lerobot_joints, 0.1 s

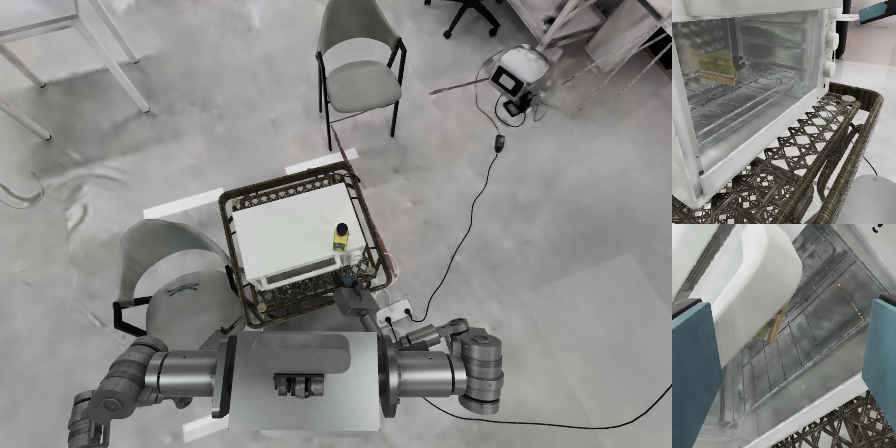R joints 113 -74 -20 111 -53 -81 -40, 279 -87 259, 82 44 -36, 5 -69 -72, 49. L joints -44 -49 149 -95 152 61 -141, 108 231 224, 76 -64 -6, -65 -76 -2, 82. Camera 59 -47 1412, 34 -1 -94, 0 -100 2
{"right_j1.pos": 113.5, "right_j2.pos": -73.8, "right_j3.pos": -20.5, "right_j4.pos": 110.8, "right_j5.pos": -52.6, "right_j6.pos": -81.4, "right_j7.pos": -40.1, "right_grip.pos": 59, "left_j1.pos": -43.6, "left_j2.pos": -48.7, "left_j3.pos": 149.0, "left_j4.pos": -94.8, "left_j5.pos": 151.7, "left_j6.pos": 61.2, "left_j7.pos": -141.2, "left_grip.pos": 100}

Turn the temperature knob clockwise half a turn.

{"right_j1.pos": 112.8, "right_j2.pos": -73.4, "right_j3.pos": -21.7, "right_j4.pos": 107.5, "right_j5.pos": -56.7, "right_j6.pos": -83.6, "right_j7.pos": -44.8, "right_grip.pos": 66, "left_j1.pos": -43.6, "left_j2.pos": -48.7, "left_j3.pos": 149.0, "left_j4.pos": -94.8, "left_j5.pos": 151.7, "left_j6.pos": 61.2, "left_j7.pos": -141.2, "left_grip.pos": 100}
